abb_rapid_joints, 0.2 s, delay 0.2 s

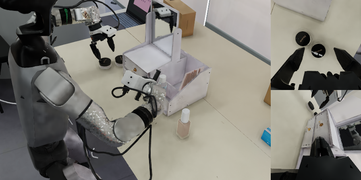R joints -41 -36 30 19 -10 -34 40, 325 -4 87, 30 89 -35, 58 12 81, 0. L joints -49 77 -39 14 -22 27 -72, 294 246 67, 17 -38 -91, -91 -40 0, 79. Camera -95 -693 712, 38 67 -64, 87 -49 0
T_ROB_R: MoveAbsJ [-41.4,-36.0,29.5,18.9,-10.1,-34.3,40.3], vmax, fine, tool0;
T_ROB_R: g_MoveTo 0.0;
T_ROB_L: MoveAbsJ [-48.9,76.9,-39.5,14.1,-22.1,27.3,-72.1], vmax, fine, tool0;
T_ROB_L: g_MoveTo 78.7;

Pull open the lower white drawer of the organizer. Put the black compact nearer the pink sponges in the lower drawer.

T_ROB_R: MoveAbsJ [-34.9,-39.5,28.3,6.5,-11.5,-29.7,39.0], vmax, fine, tool0;
T_ROB_L: MoveAbsJ [-48.9,77.0,-39.6,14.2,-22.0,27.6,-72.2], vmax, fine, tool0;
T_ROB_L: g_MoveTo 79.4;
